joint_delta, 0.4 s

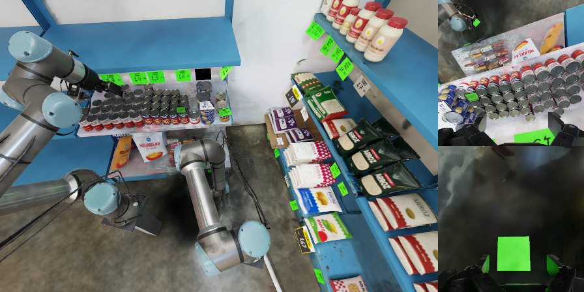R joints 122 -2 103 -191 -90 -12, 306 49 46, 0 0 -100, -70 72 0, 84. L joints 72 -127 112 -102 -81 -16, 369 371 938, 49 1 -87, -1 100 1, 88. Camera -109 -200 1453, 53 13 -84, 24 -97 0

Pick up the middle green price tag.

R498517483501501498499
